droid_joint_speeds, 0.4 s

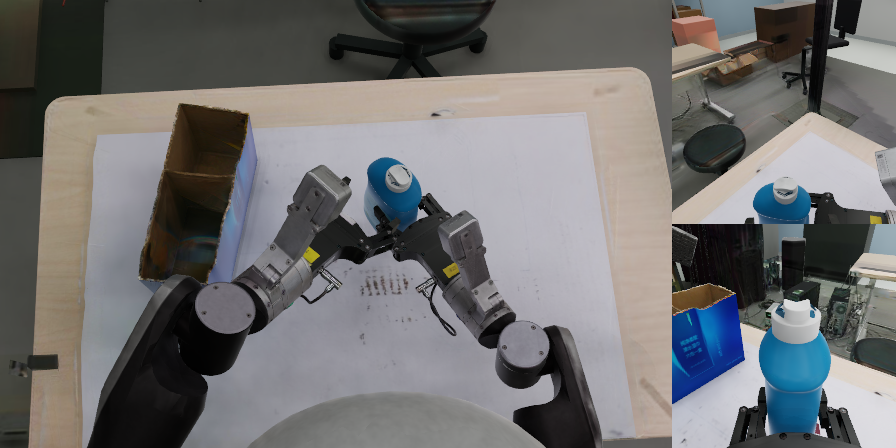R joints -13 6 -6 -100 0 6 21, 465 -90 154, 85 48 -22, 49 -87 0, 45. L joints -10 16 31 -122 -18 58 -8, 422 -37 282, 62 -63 -47, -71 -70 0, 69. Camera 110 16 1169, 32 -2 -95, -6 -100 0

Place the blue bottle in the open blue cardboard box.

[0.00, 0.00, 0.00, 0.00, 0.00, 0.00, 0.00, 1.00, 0.00, -0.01, 0.00, 0.00, 0.00, 0.00, 0.00, 0.00]
